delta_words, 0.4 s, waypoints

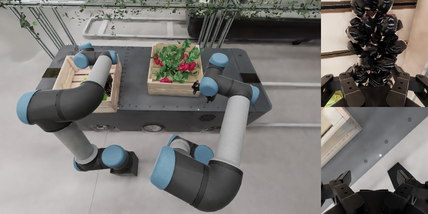R 264 690 481, -1 100 0, 72 0 -69, 85. L -379 789 631, 21 92 -33, 98 -21 4, 61. Camera 832, 2 86 51, 100 -2 0

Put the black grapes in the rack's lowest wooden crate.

R right 0 L up 19 near 1 tipaway 0 close 40
